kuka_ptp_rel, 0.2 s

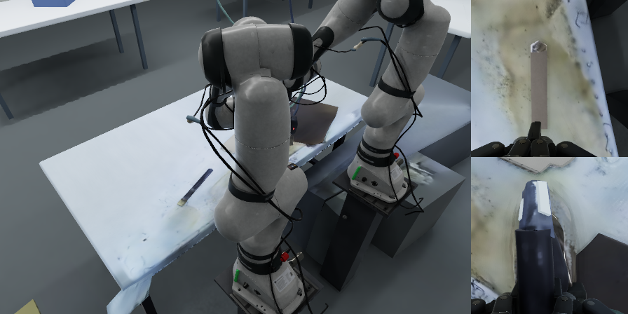R joints -4 -3 14 -154 5 149 -35, 395 -229 104, -4 3 -100, 65 -76 -4, 33. L joints -1 5 -37 -149 3 154 64, 347 24 91, 0 -4 -100, -97 24 -1, 0. Camera -326 682 950, 55 -49 -68, -67 -74 0

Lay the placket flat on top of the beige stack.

R: PTP_REL {A1 0.13, A2 1.03, A3 0.04, A4 -0.38, A5 0.03, A6 1.02, A7 0.20}
R: GRIP(0.3)
L: PTP_REL {A1 -2.81, A2 3.48, A3 1.96, A4 1.26, A5 5.79, A6 1.22, A7 -5.79}
L: GRIP(0.4)
